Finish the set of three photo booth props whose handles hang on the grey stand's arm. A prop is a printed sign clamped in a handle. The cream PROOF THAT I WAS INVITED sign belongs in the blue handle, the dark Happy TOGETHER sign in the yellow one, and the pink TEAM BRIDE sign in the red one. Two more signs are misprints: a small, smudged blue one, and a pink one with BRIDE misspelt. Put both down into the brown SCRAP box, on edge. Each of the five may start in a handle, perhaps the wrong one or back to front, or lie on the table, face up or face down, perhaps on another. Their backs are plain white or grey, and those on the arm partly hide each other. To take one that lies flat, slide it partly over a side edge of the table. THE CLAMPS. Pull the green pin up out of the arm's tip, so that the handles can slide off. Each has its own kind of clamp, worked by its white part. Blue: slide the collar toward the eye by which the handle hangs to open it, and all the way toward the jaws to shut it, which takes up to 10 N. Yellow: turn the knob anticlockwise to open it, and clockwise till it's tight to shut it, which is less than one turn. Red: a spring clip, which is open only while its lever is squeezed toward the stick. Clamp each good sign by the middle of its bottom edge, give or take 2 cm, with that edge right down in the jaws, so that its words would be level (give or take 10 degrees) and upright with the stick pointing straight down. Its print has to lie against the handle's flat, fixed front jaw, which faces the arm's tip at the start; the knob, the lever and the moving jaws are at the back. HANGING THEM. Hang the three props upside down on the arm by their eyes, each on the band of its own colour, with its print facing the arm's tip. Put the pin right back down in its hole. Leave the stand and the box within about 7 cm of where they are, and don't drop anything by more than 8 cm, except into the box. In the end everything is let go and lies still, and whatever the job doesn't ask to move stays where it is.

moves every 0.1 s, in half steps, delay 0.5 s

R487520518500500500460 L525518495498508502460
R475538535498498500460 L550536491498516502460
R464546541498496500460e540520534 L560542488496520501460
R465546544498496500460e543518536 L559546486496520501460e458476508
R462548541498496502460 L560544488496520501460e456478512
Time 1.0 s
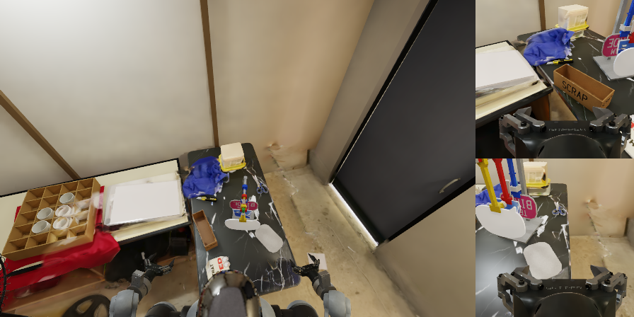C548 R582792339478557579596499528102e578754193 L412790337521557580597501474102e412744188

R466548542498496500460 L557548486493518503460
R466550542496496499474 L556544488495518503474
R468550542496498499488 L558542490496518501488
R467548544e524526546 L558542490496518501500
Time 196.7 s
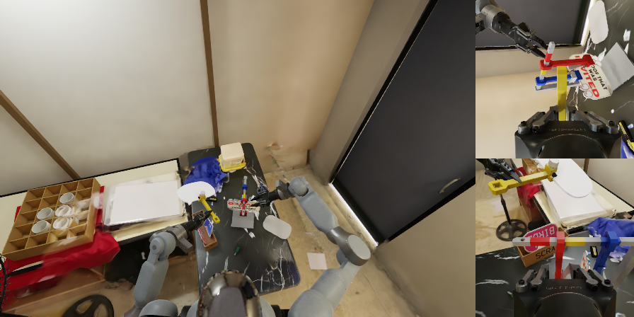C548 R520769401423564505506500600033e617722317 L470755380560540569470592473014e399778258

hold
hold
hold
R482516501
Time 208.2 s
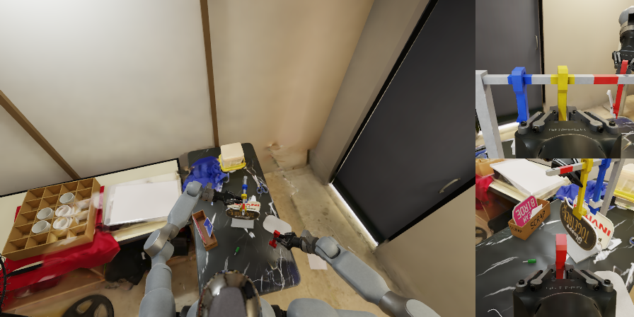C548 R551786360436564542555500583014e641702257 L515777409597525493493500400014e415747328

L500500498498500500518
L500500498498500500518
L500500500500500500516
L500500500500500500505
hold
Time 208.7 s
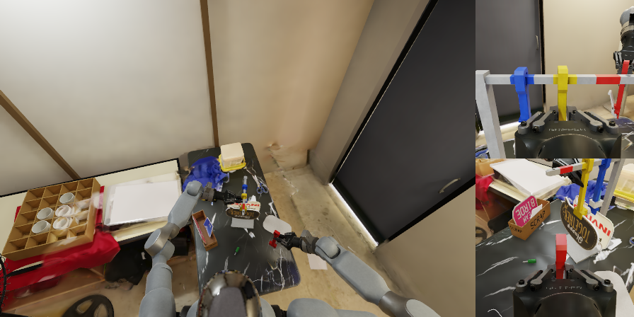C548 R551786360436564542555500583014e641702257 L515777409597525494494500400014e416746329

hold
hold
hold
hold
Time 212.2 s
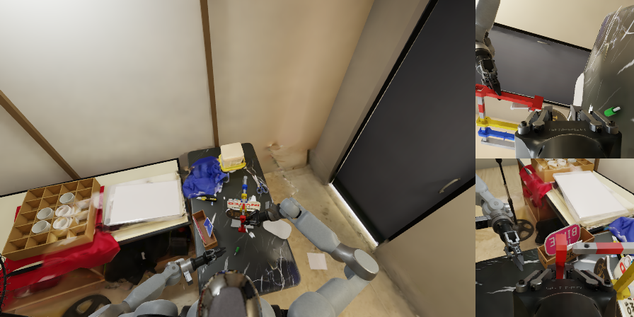C548 R507778376423564505507500600014e624729305 L487813350589507545505597475031e374755256

L496510487506500499500
L496510487506500501500
L497508490506498501500
L500510488504498501500
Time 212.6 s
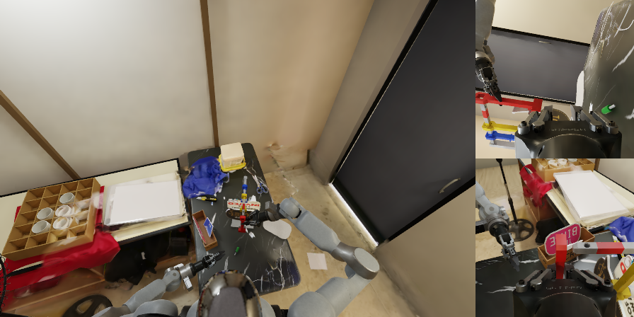C548 R506778376423564505506500600014e624727306 L486815347588504547504599484031e374755255

Re504484503 L498510488504500501500
Re503484505 L497506492
L499504496
L503500496
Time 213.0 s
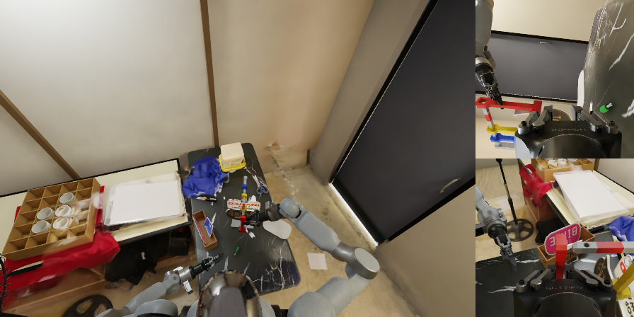C548 R506778376423564505507500600014e624727306 L485817345588502548504599489031e375756253

L503500496
hold
hold
hold
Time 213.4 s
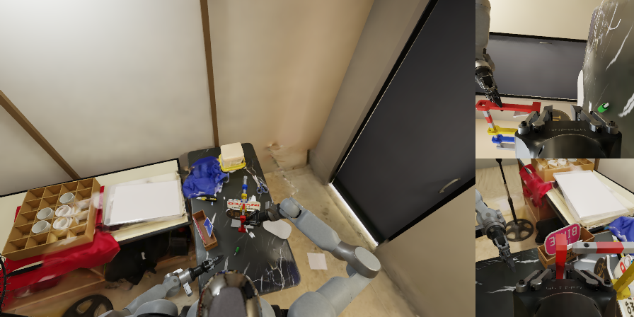C548 R507778376423564505507500600014e624725306 L485818343588501548503600492031e375757253

hold
hold
R501498504
R501498510
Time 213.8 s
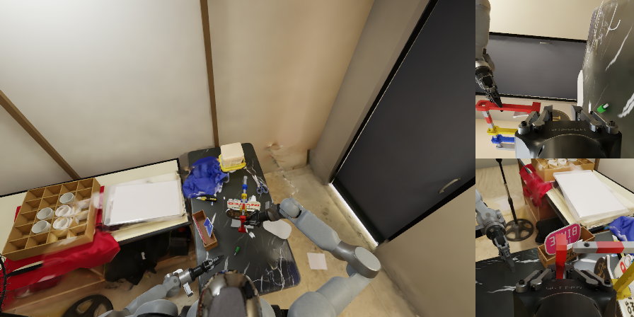C548 R507778376423564505507500600014e624725306 L485818343588501548503600492031e375757253

R501498510
R499500510
R498500512
R498500512
R500500512
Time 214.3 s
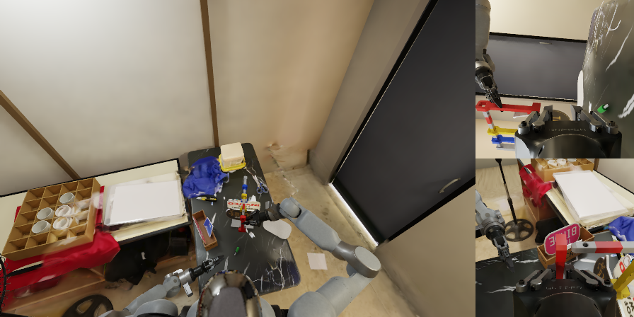C548 R507778377423564505507500600014e624725307 L485818343588501548504600492031e375757253

R500502512
R498502512
R499500510
R501500510
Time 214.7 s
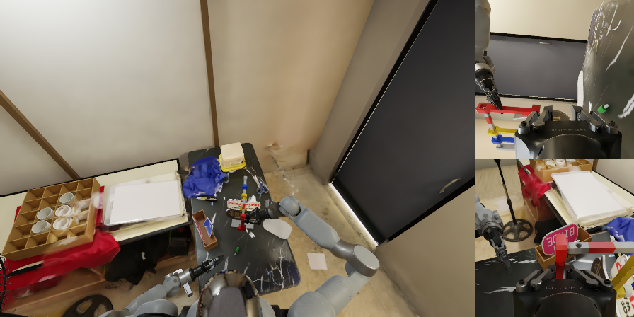C548 R507778379423564505507500600014e623725308 L485818343588501548504600492031e375757253

R500500512e497488510
R500502512e496488512
R500502512
R498500512
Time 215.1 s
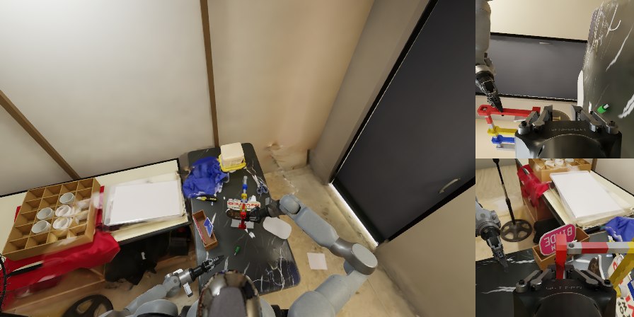C548 R507778381423564505507500600014e622725309 L485818343588501548504600492031e375757253

R498500512
R498500512
R501502510
R501500510
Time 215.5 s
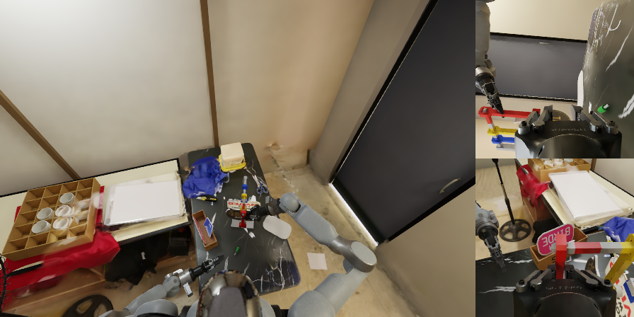C548 R507778384423564505507500600014e622723311 L485818343588501548504600492031e375757253

R500500512
R498500512
R498502512
R500502512
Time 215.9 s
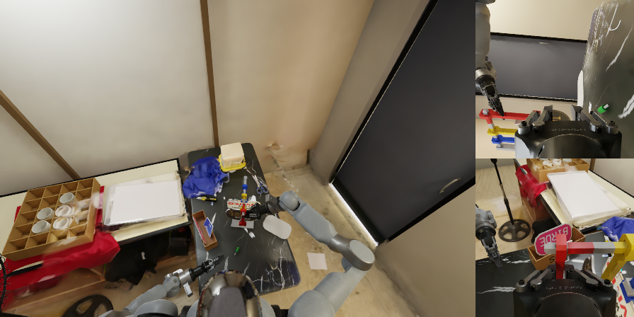C548 R507778386423564505507500600014e621723312 L485818343588501548504600492031e375757253

R500502512
R500500512
R498500512
R498500512
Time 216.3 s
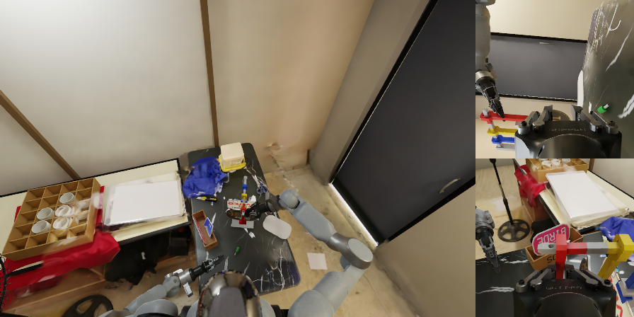C548 R507778388423564505507500600014e620723314 L485818343588501548504600492031e375757253

R499502506
hold
hold
hold
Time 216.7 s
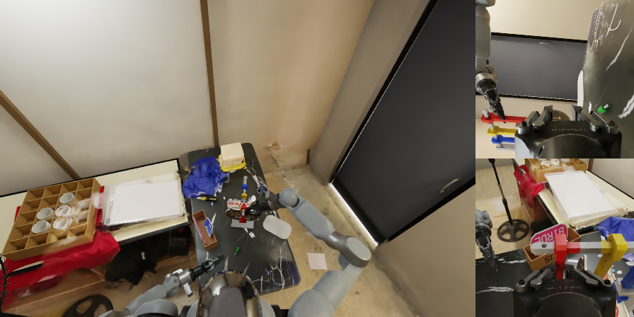C548 R508778391423564505507500600014e618723315 L485818343588501548504600492031e375757253

R498500498500498500517
R498500498500498500518
R500500500500500500515
R500502500500500500505
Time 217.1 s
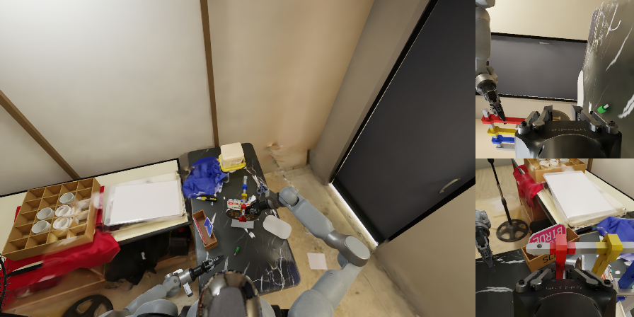C548 R508778392423564505507500600014e618723316 L485818343588501548504600492031e375757253

hold
hold
hold
hold
hold
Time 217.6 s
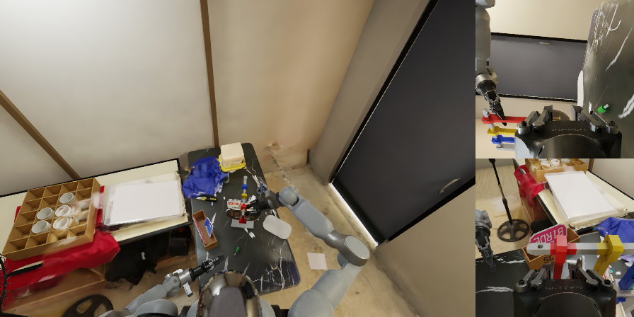C548 R507778392423564505506500600030e618723316 L485818343588501548504600492031e375757253

R537470497
R574440494
R585458500497512508500
R574496494492520515500
R544520488491514509500
R538526489490516511500
R540530488488522516500
R544536488488518510500
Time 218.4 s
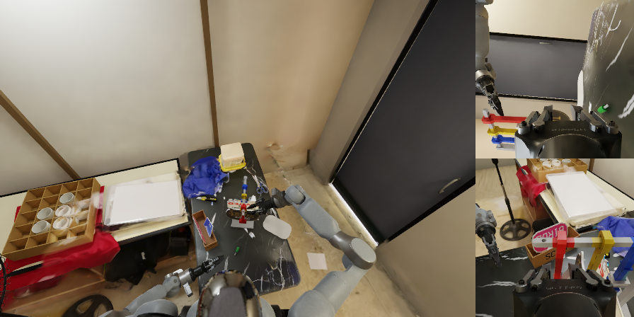C548 R516772391422563505507501600030e622721312 L485818343588501548504600492031e375757253

R540532488490516513500e517522454
R544532488487522518500e518522446
R542536488488520512500
R544534488488518510500
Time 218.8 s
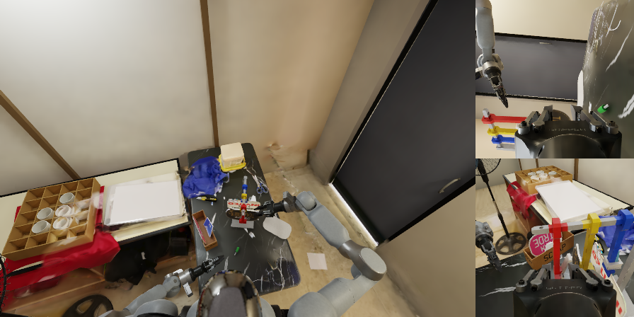C548 R526775390418556511519509598030e627722303 L485818343588501548504600492031e375757253

R548532489488522516500
R544534490490518513500
R544536488488518512500
R548538489486524516500
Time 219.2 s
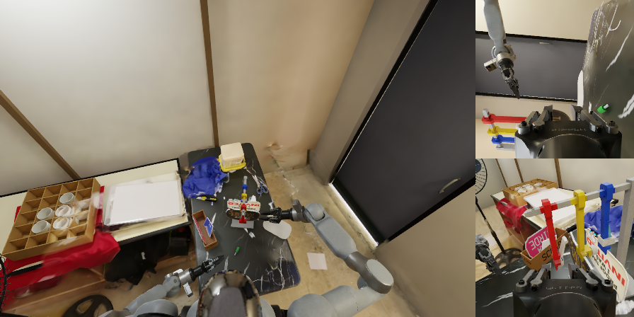C548 R535782387415549518531520593030e631726293 L485818343588501548504600492031e375757253

R546538490488518510500
R542538488488518510500
R548536489488524516500
R544538486488518510500
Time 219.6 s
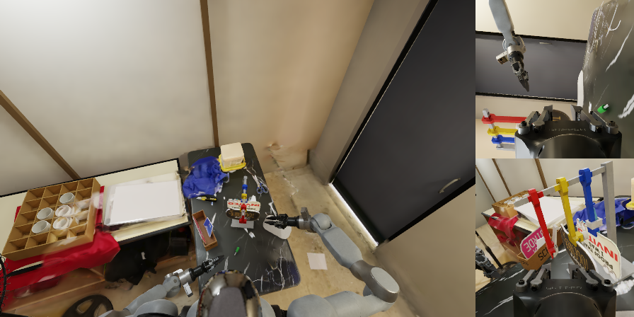C548 R543788385413541526540530587030e634726286 L485818343588501548504600492031e375757253

R544538486488518510500
R550536491488522516500
R544540486488518510500e501514478
R542538488488518512500e499514478
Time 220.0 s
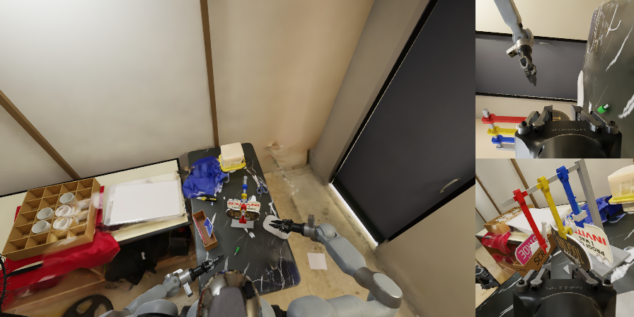C548 R551794384413534536548542577030e635726280 L485818343588501548504600492031e375757253

R550536489485524518500
R542536488488518510500
R542538486488516510500
R550536491488522516500
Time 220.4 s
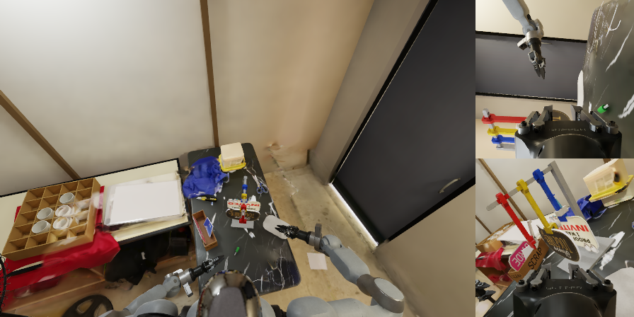C548 R560802381416530545554553566030e636727276 L485818343588501548504600492031e375757253

R540536490488518512500
R536538487488518514500
R548540491487522518500
R536538489490514511500
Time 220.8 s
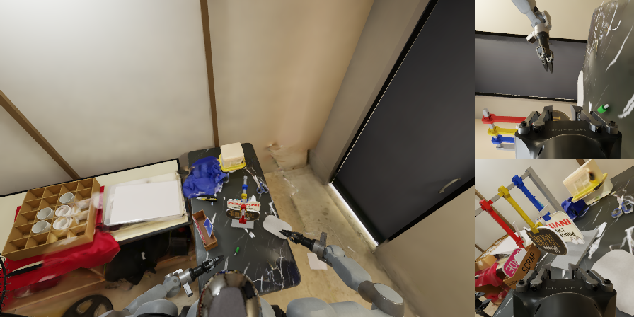C548 R568808379420525554556563554030e636729273 L485818343588501548504600492031e375757253

R533536493490516513500
R541540498487524520500
R544556492484524524500
R541554496486524526500e476554484
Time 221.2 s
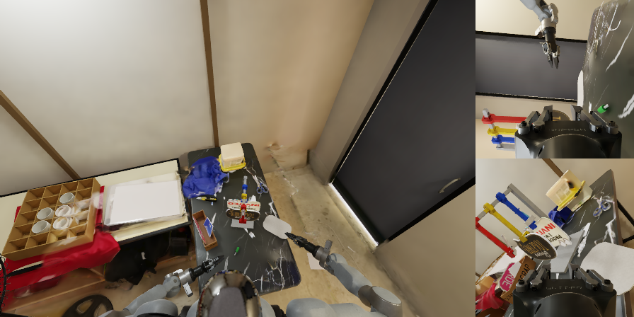C548 R577815377426521563555574540030e635732271 L485818343588501548504600492031e375757253

R536554501486524526500e472560486
R532552505488524529500
R520550513490522529500
R512552516490520531500
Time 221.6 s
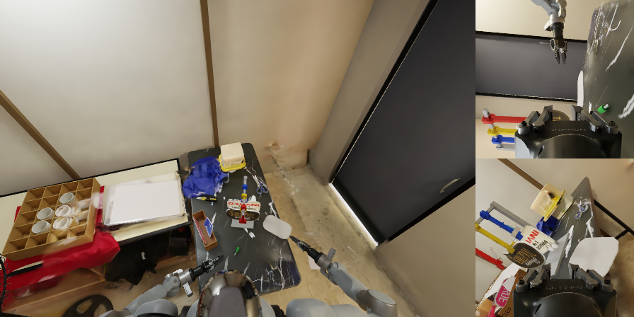C548 R585823376433518572550583526030e633738270 L485818343588501548504600492031e375757253

R503546521494518529500
R501540520496514526500
R499530520497512522500
R504514515499508510500
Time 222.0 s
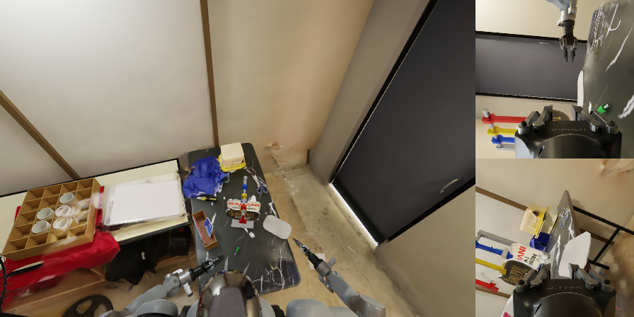C548 R591833377443512581534593510030e627749268 L485818343588501548504600492031e375757253

R503510510499506508500
R505510511498506512500
R498514512498506512500
R503512510499506508500
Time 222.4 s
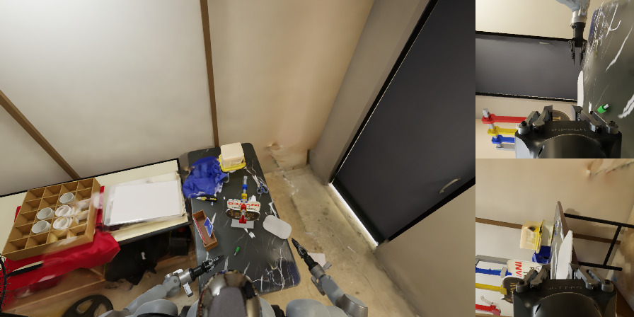C548 R591842380450505586515599503030e618761271 L485818343588501548504600492031e375757253

R503508510499506508500
R503506508499504508500
R501506510501504508500
R503506508501504508500e475520503
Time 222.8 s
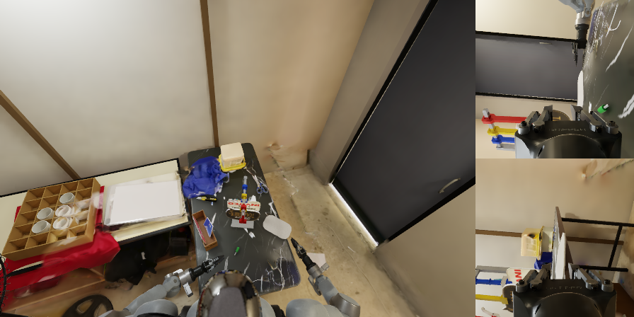C548 R591845382453503588508600501030e613766273 L485818343588501548504600492031e375757253

R501504506e486512498
R508500503
R506498503
R502496502
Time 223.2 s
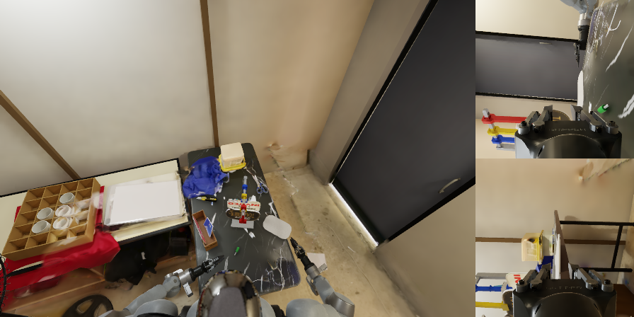C548 R590848383456501590503600500030e609769274 L485818343588501548504600492031e375757253

R500496502
hold
hold
hold
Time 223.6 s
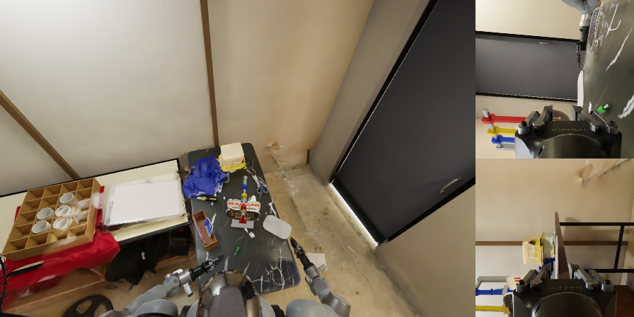C548 R591849384457500590500600500030e606772275 L485818343588501548504600492031e375757253

hold
hold
hold
R491500519
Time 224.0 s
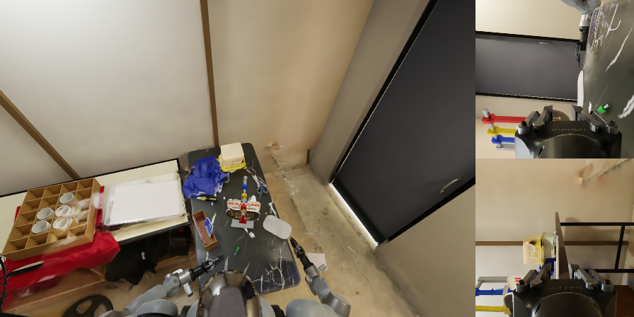C548 R591848384457500590500600500030e606772275 L485818343588501548504600492031e375757253

R485500532
R480498538
R489500521
R492502515
R492502517
R487500518
R490500515
R492502511
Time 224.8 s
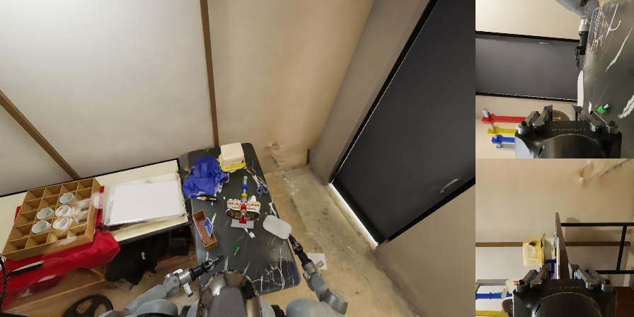C548 R588848389458499591499600500030e604772278 L485818343588501548504600492031e375757253

R492502511
R492502511
R492502513
R495502507
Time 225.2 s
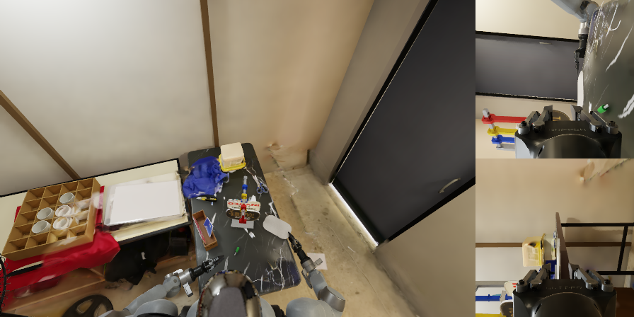C548 R587848392458500591500600500030e602773280 L485818343588501548504600492031e375757253

R495502503498500498471e503500494
R496502499498500498471e505500493
R500496500502502500481
hold
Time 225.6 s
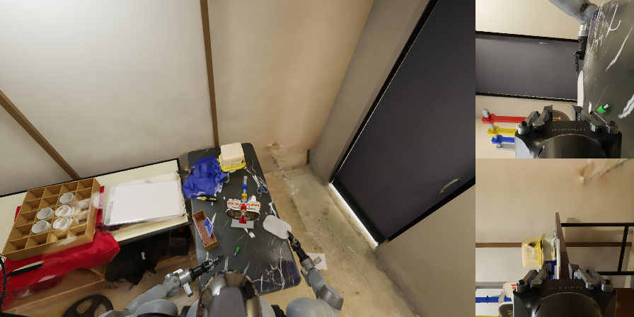C548 R586848395458500591500600500030e601773282 L485818343588501548504600492031e375757253

hold
hold
hold
hold
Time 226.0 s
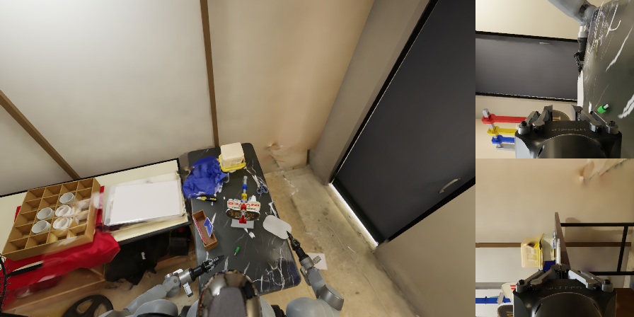C548 R585848396458500591500600500003e601773281 L485818343588501548504600492031e375757253

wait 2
R497456492500498500498
R494410485
R482386455503492507498
R464394430505486509498
R457414419505484509498
R457416421505484509498e547442440
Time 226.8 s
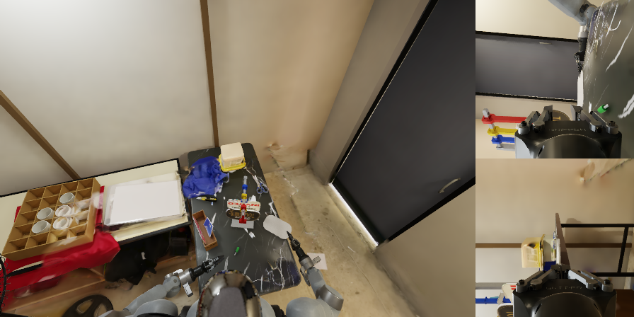C548 R586848395458501591501600499003e603772280 L485818343588501548504600492031e375757253

R443424435505480511498e533456454
R433430444503478510498
R430444464505478511498
R431458474505478511498
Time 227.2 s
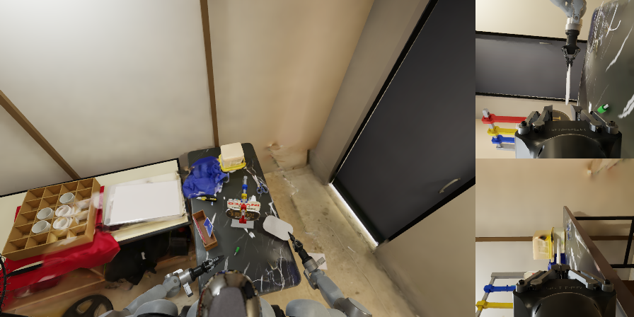C548 R583830385453499588499600500003e620759265 L485818343588501548504600492031e375757253

R434468480503482510498
R433470486503482510498
R427472490503480510498
R430472494503480508498
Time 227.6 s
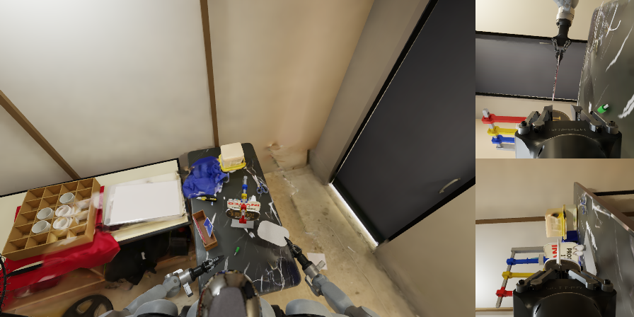C548 R571816373442494581493600502003e627751258 L485818343588501548504600492031e375757253

R450478497503486507498e489516507
R460482498503488507498e489516507
R462486497503488507498
R466486497501490506498
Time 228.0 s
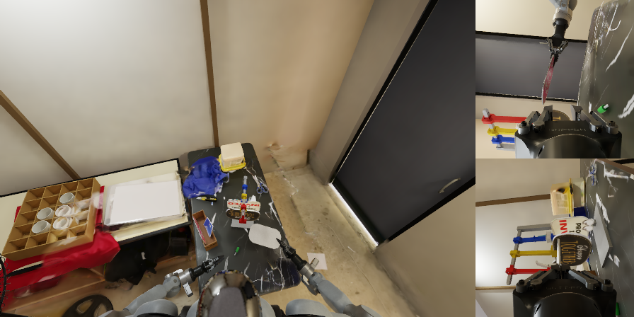C548 R558811368432489572486599502003e627751259 L485818343588501548504600492031e375757253

R474488498501492504498
R476488499501494504498
R482488499501496504498
R484492498499496504498
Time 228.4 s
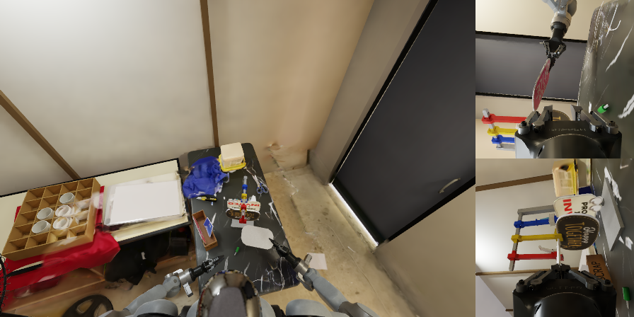C548 R547808367425485564482598502003e625754261 L485818343588501548504600492031e375757253

R486492498500494502498e503496519
R486492500502494502498e503494521
R490490501
R490494501502498502498
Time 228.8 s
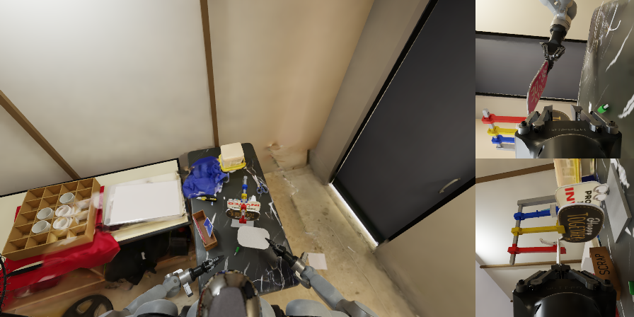C548 R542806367422483560480598502003e623755263 L485818343588501548504600492031e375757253

R492494499
R496494499
R500494500e505494509
R500496500e505494509
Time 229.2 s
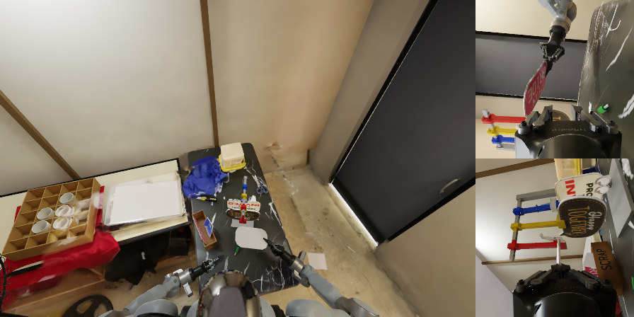C548 R539805366420482558479598501003e623755265 L485818343588501548504600492031e375757253

R502494502
R502494502
R502496500
hold
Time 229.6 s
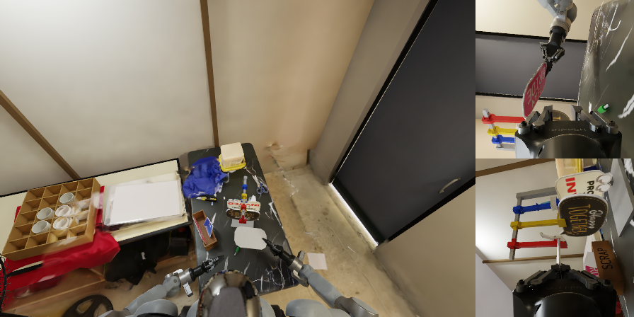C548 R537805366420482557478598501003e623756266 L485818343588501548504600492031e375757253

hold
hold
hold
hold
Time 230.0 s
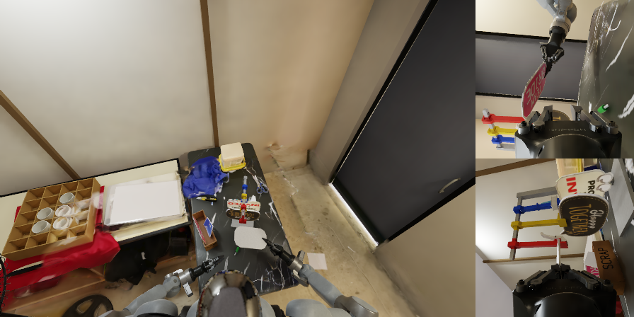C548 R537805366420481557478598502003e624755267 L485818343588501548504600492031e375757253

hold
L515464508505500511500
L528428518509500523500
L539394522513502524500
L544392516513502524500
L548414519509502520500
L551430522508502513500
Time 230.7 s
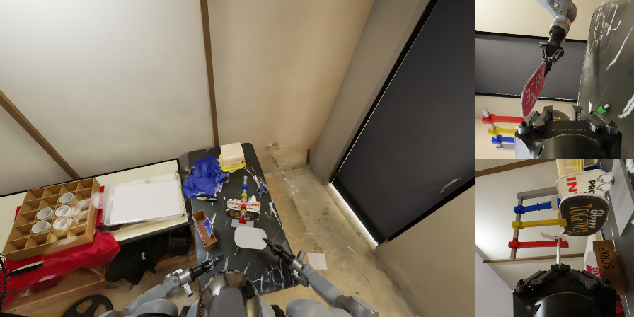C548 R538804366420481557478598501003e624755267 L485818343588503548501600492031e374756253

L549466523505502507500
L543488522
L534506519e530544504
L517510510e518528499
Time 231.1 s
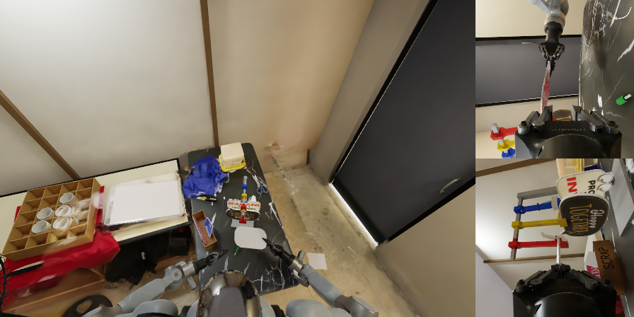C548 R538804366420481557478598501003e624755267 L492802347586516549482598498031e369748254

L512506512
L512508512
L517506510
L513508508
